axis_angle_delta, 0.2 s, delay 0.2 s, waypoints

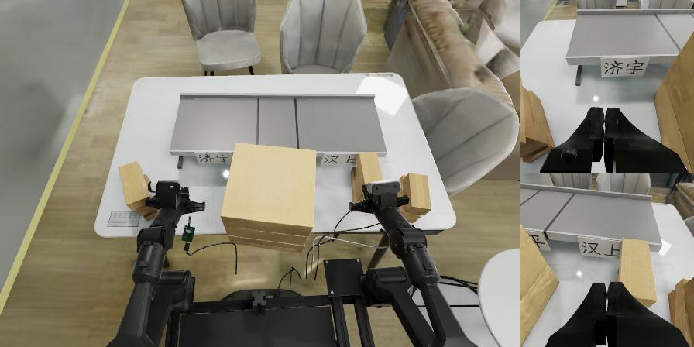R 238 -269 203, 86 7 -50, 12 -99 6, 0. L 242 275 196, 83 -5 -55, -9 -100 -4, 0. Camera -136 49 954, 50 0 -87, -1 -100 -1

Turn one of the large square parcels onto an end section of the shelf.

right position: -0.1 2.6 1.7; rotation: -0.17 -0.16 0.97 8.6; gripper: 0.0
left position: 0.8 -2.5 3.1; rotation: 0.33 0.01 -0.94 12.1
